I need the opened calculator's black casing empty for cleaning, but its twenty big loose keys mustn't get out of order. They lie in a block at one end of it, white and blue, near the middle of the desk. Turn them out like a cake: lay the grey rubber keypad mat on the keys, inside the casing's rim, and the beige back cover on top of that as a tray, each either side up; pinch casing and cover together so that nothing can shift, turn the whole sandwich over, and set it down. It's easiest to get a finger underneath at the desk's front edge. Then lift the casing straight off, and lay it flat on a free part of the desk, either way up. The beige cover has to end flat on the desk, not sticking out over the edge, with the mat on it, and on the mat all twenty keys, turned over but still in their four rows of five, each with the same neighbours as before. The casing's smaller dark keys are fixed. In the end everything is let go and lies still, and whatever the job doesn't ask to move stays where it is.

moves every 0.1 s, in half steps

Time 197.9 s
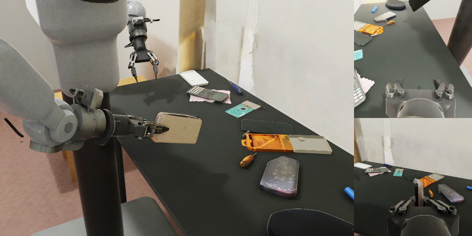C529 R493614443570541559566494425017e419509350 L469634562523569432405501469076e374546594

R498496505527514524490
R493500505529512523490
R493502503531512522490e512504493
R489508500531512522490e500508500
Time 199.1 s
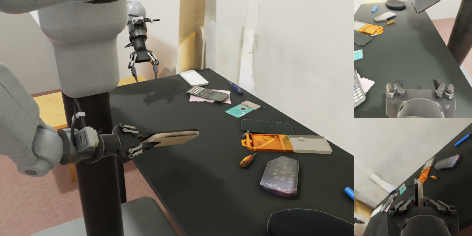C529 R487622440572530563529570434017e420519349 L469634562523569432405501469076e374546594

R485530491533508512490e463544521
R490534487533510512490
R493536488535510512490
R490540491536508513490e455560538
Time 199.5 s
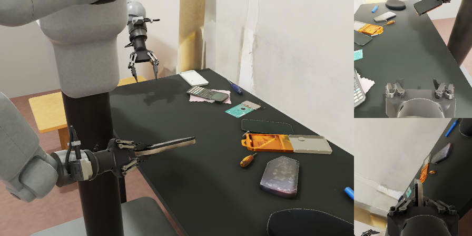C529 R484628438572520566517587454017e415528353 L469634562523569432405501469076e374546594

R491540493536506513490e446560548
R500542485534510510490
R500546489534508510490
R497554497537506511490e480582547
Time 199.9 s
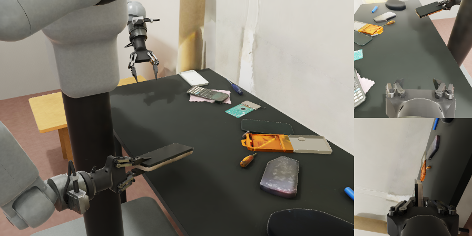C529 R482636436574510567507597478017e409541360 L469634562523569432405501469076e374546594

R497556499538504513490e478588557
R504558494530506509490
R507552495521504504490
R503542501517502504490e494558544
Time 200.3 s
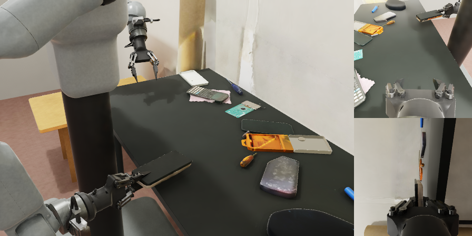C529 R482645435575502566501600497017e408555368 L469634562523569432405501469076e374546594

R502534504508500503490e485542543
R504528500
R504522500
R503516501
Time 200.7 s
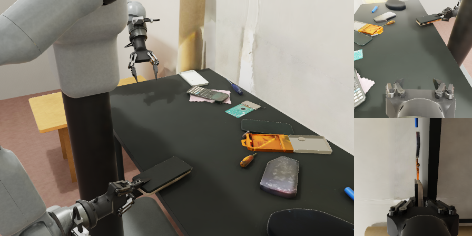C529 R482652435575501566499600500017e406561374 L469634562523569432405501469076e374546594

R502508504e493514520
R500506504e491512521
R504510498
R503512501
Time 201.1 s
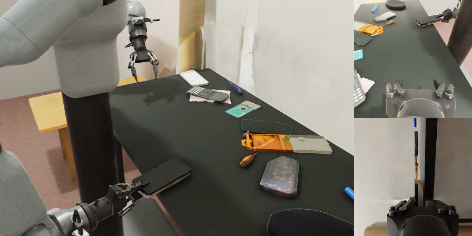C529 R482654435575501566499600500017e406563376 L469634562523569432405501469076e374546594

R503506501
R501504502
R501508502
R502506504
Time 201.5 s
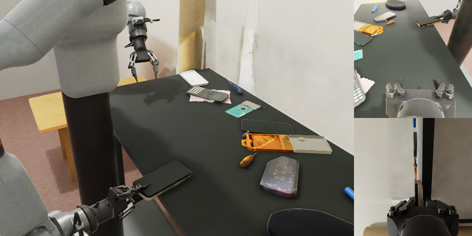C529 R482655435575501566499600500017e406564377 L469634562523569432405501469076e374546594

R500502504
R498500505
R500500504
hold
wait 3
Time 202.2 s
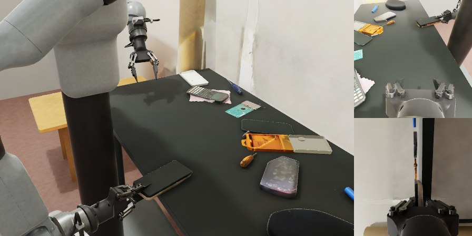C529 R482655435575500566499600500017e407565377 L469634562523569432405501469076e374546594

hold
hold
R500500500502500499520
R500500500502500499520
R499500498500500500516
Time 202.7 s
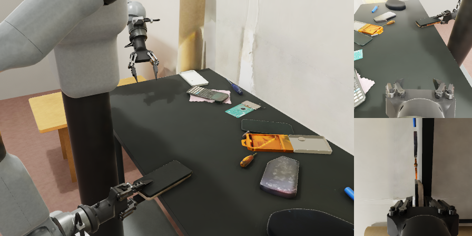C529 R482655436575500566500600501033e407565377 L469634562523569432405501469076e374546594

R497500499500500500505
hold
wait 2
R487500488497500503500
R473500476492500507500
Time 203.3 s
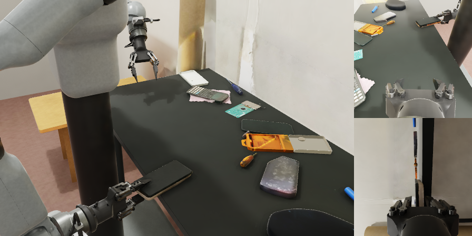C529 R480655435575501566498600500036e406563377 L469634562523569432405501469076e374546594

R459504463489500511500
R452504452488500513500
R462504459482500520500
R473500470479500524500
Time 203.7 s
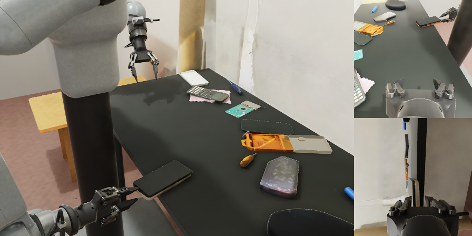C529 R472656428574517565486599490036e402552373 L469634562523569432405501469076e374546594

R489490485478500524500
R499492492475500528500
R505486496478500524473
R506486498480500521473
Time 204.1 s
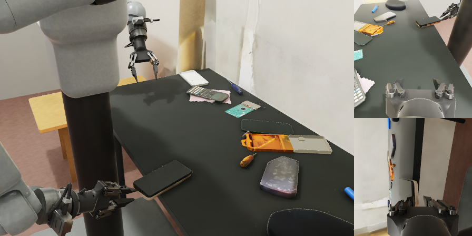C529 R471656427568541560468591474020e398536368 L469634562523569432405501469076e374546594

R504490498486500514482
R504492498491500510500e512466478
R502498495493500505500e514482481
hold
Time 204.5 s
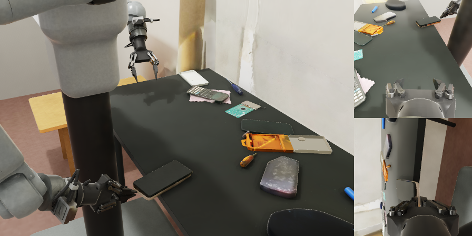C529 R472655426566548558463588469008e399529366 L469634562523569432405501469076e374546594

hold
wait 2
R503502503
R507500508
R513500512
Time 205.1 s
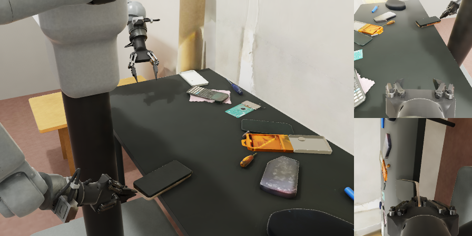C529 R472655427565549558462587469008e399529366 L469634562523569432405501469076e374546594

R519500514
R522500517
R522498517
R519498516
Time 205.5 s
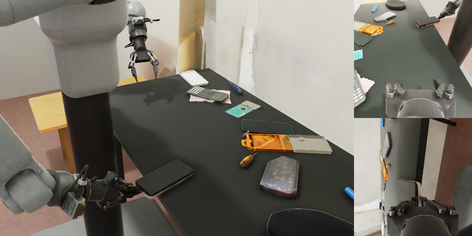C529 R476655430565549558462587468008e400531366 L469634562523569432405501469076e374546594

R519498516e510510492
R519500516e510510492
R520498518
R522498517
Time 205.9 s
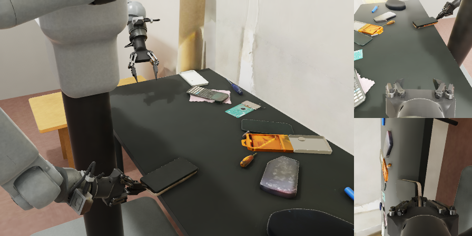C529 R479655433565549558462587468008e401532365 L469634562523569432405501469076e374546594

R522498517
R521498515
R521498515
R521500515
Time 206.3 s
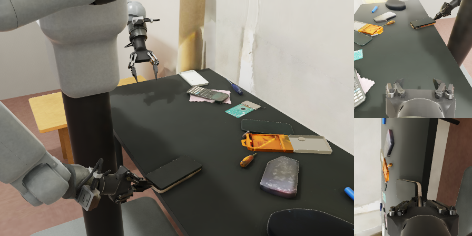C529 R482655436565549558462587468008e401534365 L469634562523569432405501469076e374546594

R522500517
R522498517
R522498517
R519498514
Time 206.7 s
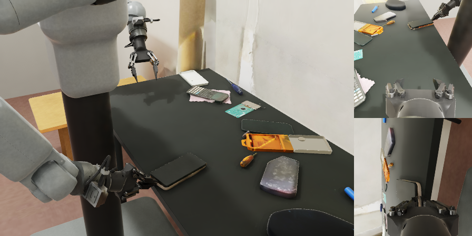C529 R486655438565549558462587468008e402536365 L469634562523569432405501469076e374546594

R515498511
R509498507
R506498504
R504500500
